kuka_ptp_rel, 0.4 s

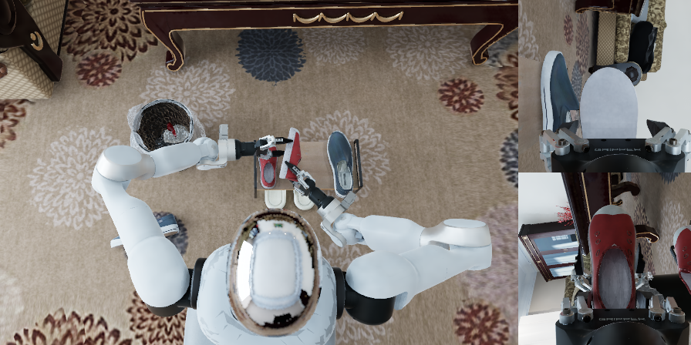R joints -16 33 -77 103 149 14 -48, 394 -70 332, 70 72 -2, -10 7 -99, 61. L joints -11 -54 91 -72 -147 25 46, 469 -84 328, 10 -99 -7, 8 -6 100, 92. Camera -4 26 1546, 30 0 -96, 2 -100 1

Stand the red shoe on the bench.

R: PTP_REL {A1 -0.17, A2 -0.04, A3 0.22, A4 -0.10, A5 -0.03, A6 -0.03, A7 0.14}
R: GRIP(20.4)
L: PTP_REL {A1 -0.34, A2 1.74, A3 0.46, A4 0.07, A5 1.56, A6 1.43, A7 1.77}
L: GRIP(100.6)
